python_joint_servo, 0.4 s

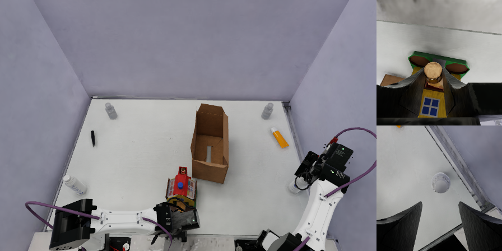R joints -35 69 64 -51 0 0, 229 -472 185, 46 -33 -82, -59 -81 0, 60. L joints -80 91 54 -42 -4 100, 104 11 42, 11 -17 -98, 0 99 -17, 28. Camera -86 -35 980, 56 2 -83, 2 -100 -1
right.servo_j([-0.616, 1.211, 1.121, -0.884, -0.007, -0.004])
right.gripper.move(0.060)
left.servo_j([-1.401, 1.588, 0.941, -0.730, -0.077, 1.753])
left.gripper.move(0.028)

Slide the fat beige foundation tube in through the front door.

left.servo_j([-1.340, 1.582, 0.904, -0.667, -0.059, 1.840])
left.gripper.move(0.000)
